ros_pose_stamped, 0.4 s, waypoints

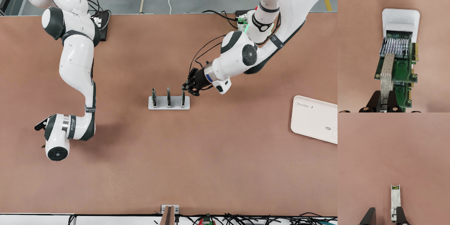R 567 -587 30, -55 -48 -68, -65 76 -1, 28. L 439 83 194, -9 -54 -84, 99 2 -11, 13. Camera 862 25 1042, -33 -2 -94, 0 100 -2
right_pose: {position: {x: 0.5672, y: -0.5868, z: 0.0295}, orientation: {x: 0.315, y: -0.862, z: 0.141, w: 0.372}}
right_gripper: {position: 0.0279}
left_pose: {position: {x: 0.4394, y: 0.0831, z: 0.1937}, orientation: {x: 0.661, y: 0.695, z: -0.234, w: 0.161}}
left_gripper: {position: 0.0126}

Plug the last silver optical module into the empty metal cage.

right_pose: {position: {x: 0.5524, y: -0.5839, z: 0.0185}, orientation: {x: 0.317, y: -0.867, z: 0.133, w: 0.361}}
right_gripper: {position: 0.0284}
left_pose: {position: {x: 0.4353, y: 0.0900, z: 0.1849}, orientation: {x: 0.665, y: 0.674, z: -0.241, w: 0.213}}
left_gripper: {position: 0.0000}
